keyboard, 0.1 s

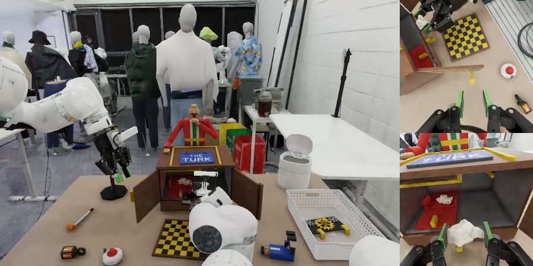R 2 519 816, -4 24 97, 100 6 2, 61. L -262 421 762, 37 91 -17, -41 0 -91, 35. Camera 623, 0 33 94, 100 1 0

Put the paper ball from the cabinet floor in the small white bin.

R> s1 x40 L> x1
